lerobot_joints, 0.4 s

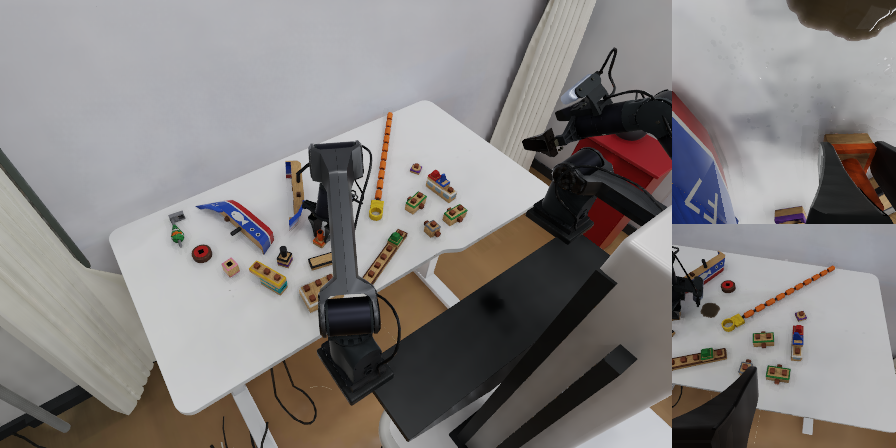R joints 1 -1 -26 4 68 -8, 94 -288 364, 77 8 -63, 14 -99 5, 125. L joints -29 147 -95 15 51 29, 358 125 23, -8 24 -97, -94 -34 -1, 30. Camera -257 508 932, 53 -37 -77, -57 -82 0
{"right_j1.pos": 1.2, "right_j2.pos": -1.1, "right_j3.pos": -25.8, "right_j4.pos": 4.2, "right_j5.pos": 68.1, "right_j6.pos": -8.0, "right_grip.pos": 100, "left_j1.pos": -28.6, "left_j2.pos": 147.5, "left_j3.pos": -94.6, "left_j4.pos": 14.6, "left_j5.pos": 50.7, "left_j6.pos": 28.5, "left_grip.pos": 24}

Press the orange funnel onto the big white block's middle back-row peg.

{"right_j1.pos": 1.2, "right_j2.pos": -1.1, "right_j3.pos": -25.8, "right_j4.pos": 4.2, "right_j5.pos": 68.1, "right_j6.pos": -8.0, "right_grip.pos": 100, "left_j1.pos": -28.7, "left_j2.pos": 144.9, "left_j3.pos": -92.7, "left_j4.pos": 14.6, "left_j5.pos": 51.9, "left_j6.pos": 28.8, "left_grip.pos": 0}
